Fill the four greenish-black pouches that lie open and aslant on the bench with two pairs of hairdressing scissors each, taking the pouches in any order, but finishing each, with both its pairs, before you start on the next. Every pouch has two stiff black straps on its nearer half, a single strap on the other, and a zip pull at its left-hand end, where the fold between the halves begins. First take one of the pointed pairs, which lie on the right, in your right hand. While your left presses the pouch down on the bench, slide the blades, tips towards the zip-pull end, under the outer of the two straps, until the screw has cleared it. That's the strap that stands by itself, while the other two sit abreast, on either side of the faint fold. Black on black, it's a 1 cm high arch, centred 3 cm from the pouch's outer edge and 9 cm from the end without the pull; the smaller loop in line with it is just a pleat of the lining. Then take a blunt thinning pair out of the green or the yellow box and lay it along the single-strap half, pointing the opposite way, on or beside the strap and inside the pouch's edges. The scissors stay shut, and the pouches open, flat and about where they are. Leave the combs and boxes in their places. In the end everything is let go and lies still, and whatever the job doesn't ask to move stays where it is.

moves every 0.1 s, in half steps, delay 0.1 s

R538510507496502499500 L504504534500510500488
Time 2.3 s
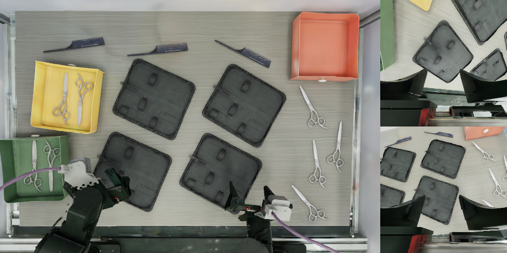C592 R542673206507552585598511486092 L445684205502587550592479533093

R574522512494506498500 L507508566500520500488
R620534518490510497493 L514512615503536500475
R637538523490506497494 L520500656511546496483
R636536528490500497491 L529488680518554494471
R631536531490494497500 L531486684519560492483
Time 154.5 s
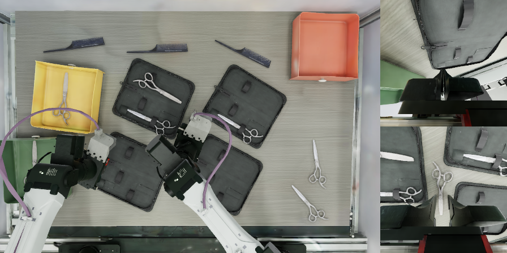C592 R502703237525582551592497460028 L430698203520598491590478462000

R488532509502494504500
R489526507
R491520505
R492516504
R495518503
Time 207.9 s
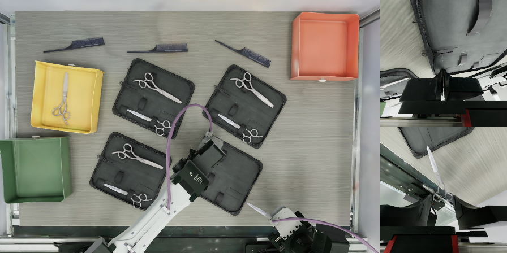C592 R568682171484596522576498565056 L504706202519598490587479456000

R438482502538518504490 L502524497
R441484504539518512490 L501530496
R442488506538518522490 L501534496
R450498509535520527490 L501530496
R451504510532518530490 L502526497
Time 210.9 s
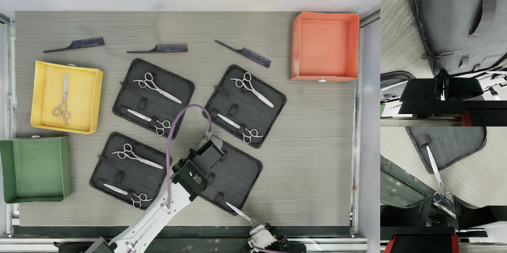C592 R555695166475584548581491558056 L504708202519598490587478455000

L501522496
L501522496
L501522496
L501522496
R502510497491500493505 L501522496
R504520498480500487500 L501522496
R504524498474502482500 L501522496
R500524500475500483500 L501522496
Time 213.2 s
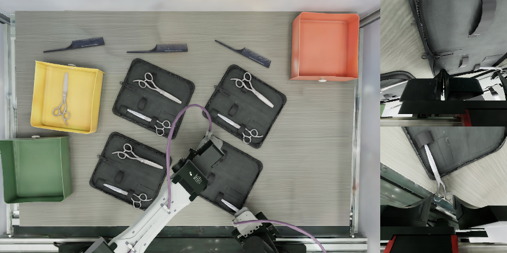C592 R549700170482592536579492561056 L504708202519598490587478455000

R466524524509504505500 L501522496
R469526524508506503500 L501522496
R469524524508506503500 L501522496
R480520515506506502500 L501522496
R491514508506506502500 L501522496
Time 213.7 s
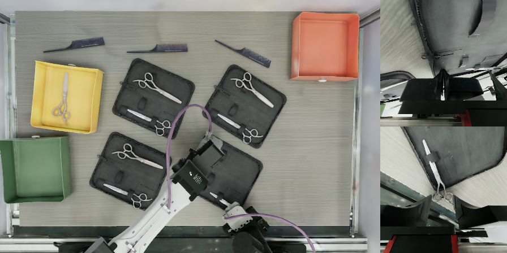C592 R542703174480590538579492561056 L504708202519598490587478455000

R500510503504506501500 L501522496
R506510499504504498500 L501522496
R507510498 L501522496
R507510498 L501522496
R508510496 L501522496
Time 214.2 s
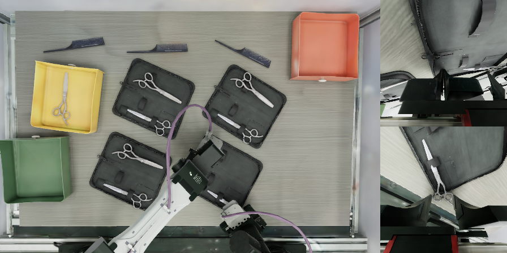C592 R541703175480589540579491560056 L504708202519598490587478455000

R509508495 L501522496
R508506496 L501522496
R508504496 L501522496
R507504495 L501522496
R505504497 L501522496
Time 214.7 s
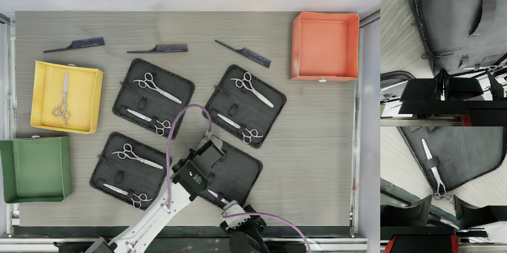C592 R542704175480589541580490559056 L504708202519598490587478455000

R504502495 L501522496
R504502495 L501522496
R504502495 L501522496
R504502495 L501522496
R504502495 L501522496
R504502495 L501522496
R504502495 L501522496
R502502497 L501522496
L501522496
L501522496
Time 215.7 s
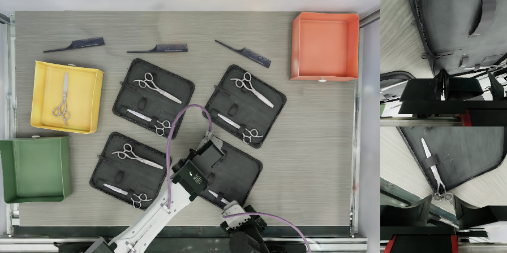C592 R542704175481589541580490559056 L504708202519598490587478455000

L501522496
R495502503497500500500 L501522496
R489502507494500501500 L501522496
R485502509492500501500 L501522496
R478498516492500504500 L501522496
R472496516493500505500 L501522496
R474496517497500508500 L501522496
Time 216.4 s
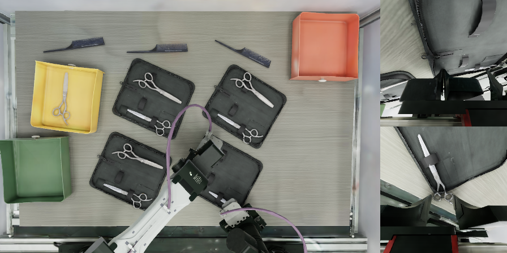C592 R542706175486592536580489559056 L504708202519598490587478455000

R470496519500498510500 L501522496
R466498521500498510500 L501522496
R500500500500500500500 L501522496
R500500500500500500500 L501522496
L501522496
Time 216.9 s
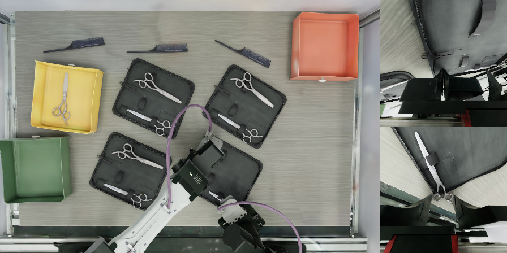C592 R542706175489593534580488559056 L504708202519598490587478455000

L501522496
R507494495500502510500 L501522496
R511484493500504516500 L501522496
R513484490504502518500 L501522496
R510486490505500517500 L501522496
R498496496505498514500 L501522496
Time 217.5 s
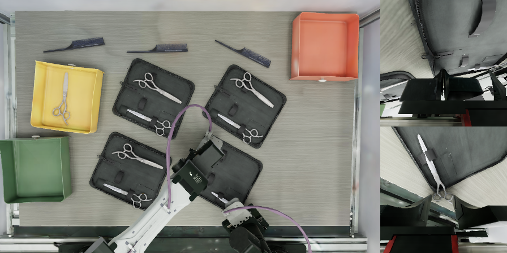C592 R544704173485592536582491557056 L504708202519598490587478455000

R490500503503496510500 L501522496
R487502507503498510500 L501522496
R481502511505498509500 L501522496
R482500514505498509500 L501522496
R480496515505498509500 L501522496
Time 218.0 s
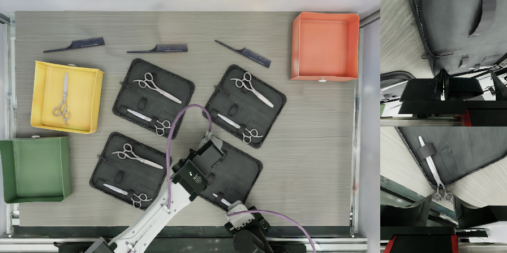C592 R545705172483592536581492558056 L504708202519598490587478455000

R483496515505500509500 L501522496
R482496514505498509500 L501522496
R482496514505498509500 L501522496
R482494514505498509500 L501522496
R484494510504498508500 L501522496
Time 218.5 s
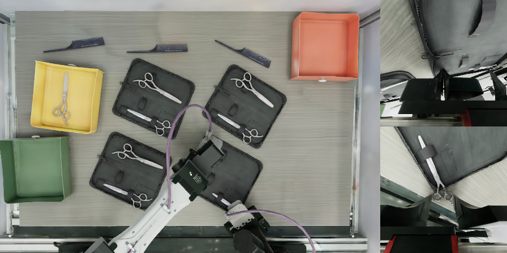C592 R545705173482591537581493558056 L504708202519598490587478455000

R488496509502498507500 L501522496
R492496504 L501522496
R495496503 L501522496
R498498503 L501522496
R498498503 L501522496
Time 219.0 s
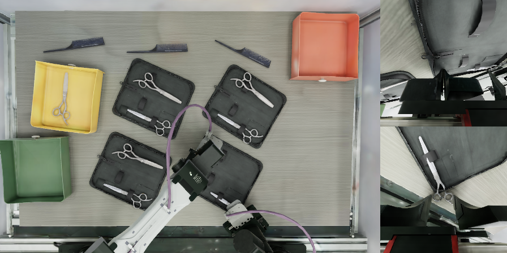C592 R543705174480590538581494558056 L504708202519598490587478455000

L501522496
L501522496
L501522496
L501522496
R495498503500502497500 L501522496
R489498507 L501522496
R485496509499502494500 L501522496
R482490514499504494500 L501522496
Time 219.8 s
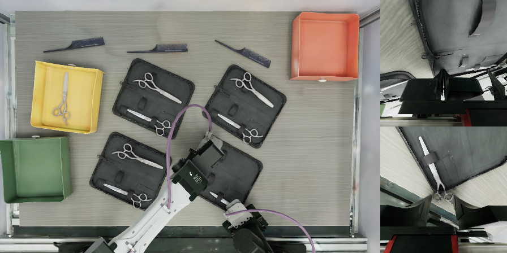C592 R543705174480591537581494558056 L504708202519598490587478455000

R479488517499504494500 L501522496
R476488517501504496500 L501522496
R476490517501504496500 L501522496
R474492517 L501522496
R476492517 L501522496
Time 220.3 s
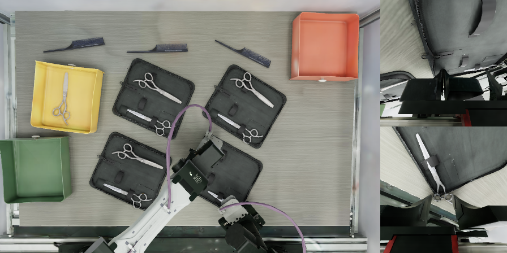C592 R542706175485593534580491559056 L504708202519598490587478455000

R472492519503504502500 L501522496
R467494523503504505500 L501522496
R463494524503504505500 L501522496
R500500500500500500500 L501522496
R500500500500500500500 L501522496
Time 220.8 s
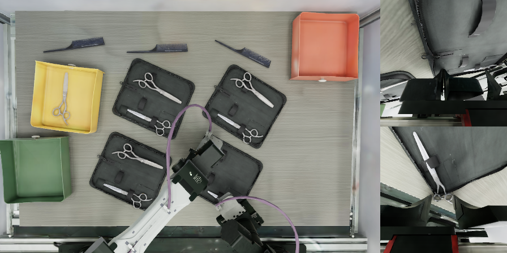C592 R541706175490595530580490559056 L504708202519598490587478455000

L501522496
L501522496
L501522496
R502490497505500507500 L501522496
R508480493510502513500 L501522496
R512480491513502515500 L501522496
R513484490513502513500 L501522496
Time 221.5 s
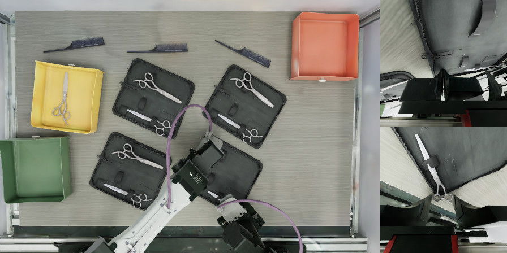C592 R541704175484592536581492558056 L504708202519598490587478455000

R512498491506502505500 L501522496
R509508495 L501522496
R507512495500502497500 L501524496
R504512498 L501522496
R504510498 L501522496
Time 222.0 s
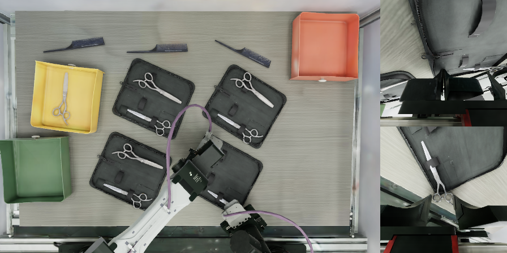C592 R541703175480590539581493558056 L504708202519598490587478455000

R506508499 L501522496
R508508496 L501522496
R509506495 L501522496
R511506496 L501522496
R509506495 L501522496
R509506495 L501522496
R509506495 L501522496
R511506496 L501522496
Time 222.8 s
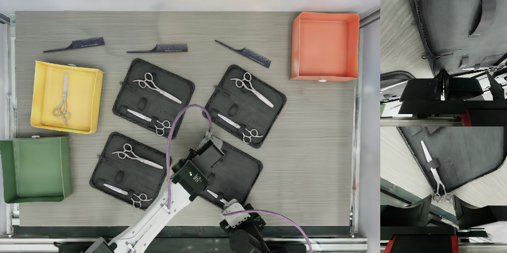C592 R541704176479589540581493558056 L504708202519598490587478455000

R511506496 L501522496
R510504497 L501522496
R507502498 L501522496
R505502497 L501522496
R504500498 L501522496
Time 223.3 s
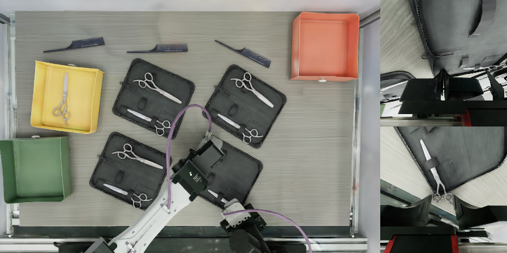C592 R542704175481590540582492557056 L504708202519598490587478455000

R502500497 L501522496
L501522496
L501522496
L501522496
L501522496
R493500502496498499500 L501522496
R489500504494500498500 L501522496
R483498509491500495500 L501522496
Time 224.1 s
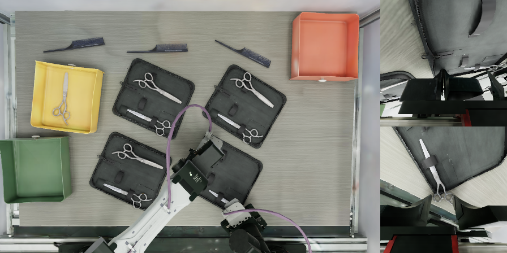C592 R542705175483591539582491557056 L504708202519598490587478455000

R479492511 L501522496
R473488515 L501522496
R472490516499498504500 L501522496
R469490517499498507500 L501522496
R467492520499500507500 L501522496
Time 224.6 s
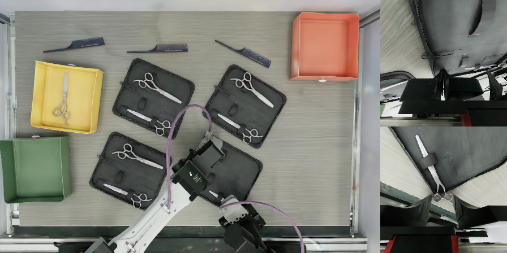C592 R542706175489594533581489557056 L504708202519598490587478455000

R462492523501500508500 L501522496
R462492523503500510500 L501522496
R457490525503500512500 L501522496
R452490529506500515500 L501522496
R451490527506500515500 L501522496
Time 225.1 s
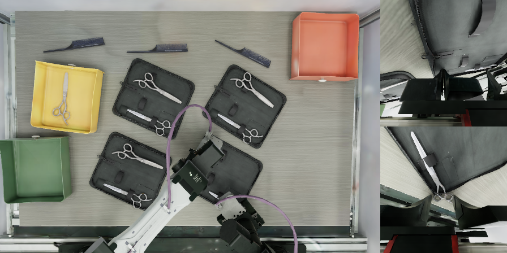C592 R542706175493595530581488557056 L504708202519598490587478455000

R447488529508498516500 L501522496
R441488533508498519500 L501522496
R440488534510498520500 L501522496
R436488536510498523500 L501522496
R431488540512498524500 L501522496
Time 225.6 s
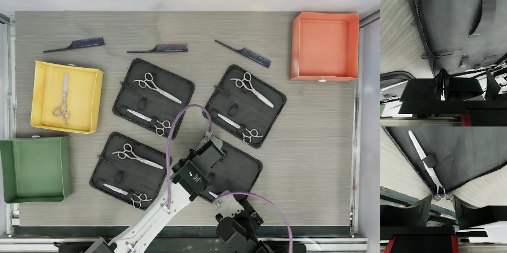C592 R542706175497596528580486558056 L504708202519598490587478455000

R500500500500500500500 L501522496
L501522496
L501522496
L501522496
R501494498505500509500 L501522496
R502488497509502517500 L501522496
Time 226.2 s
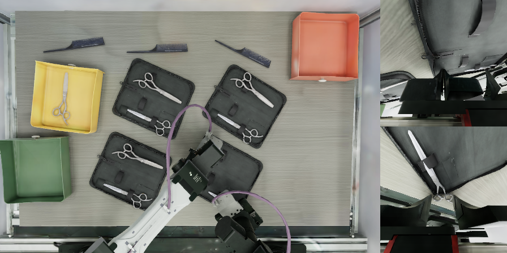C592 R542706175497596528580486558056 L504708202519598490587478455000

R507482495514502524500 L501522496
R505478497515502527500 L501522496
R500482497512500524500 L501522496
R498488499510500520500 L501522496
R493496502506498512500 L501522496
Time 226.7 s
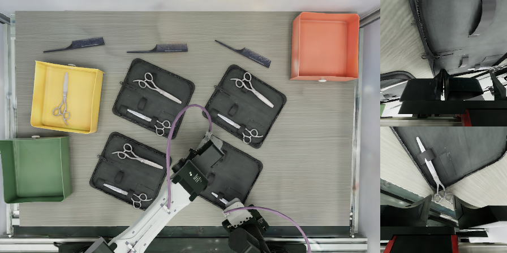C592 R544704173486592537583490556056 L504708202519598490587478455000

R488500506504498508500 L501522496
R483502509504496508500 L501522496
R480502512504496508500 L501522496
R480500512504498508500 L501522496
R479496514504498508500 L501522496
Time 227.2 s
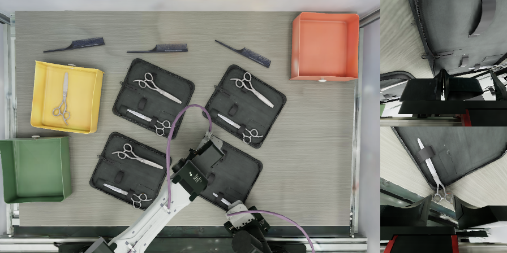C592 R545705173485591538583491555056 L504708202519598490587478455000

R479494514504498508500 L501522496
R482494514504498508500 L501522496
R483494512504498508500 L501522496
R483494512504498508500 L501522496
R484494510502498507500 L501522496
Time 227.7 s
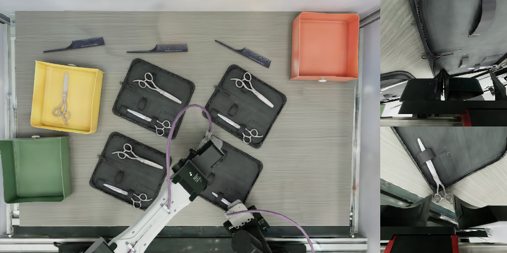C592 R544705174483591539583491555056 L504708202519598490587478455000

R487496507501498506500 L501522496
R492496504 L501522496
R495496503 L501522496
R498496503 L501522496
R498496503 L501522496
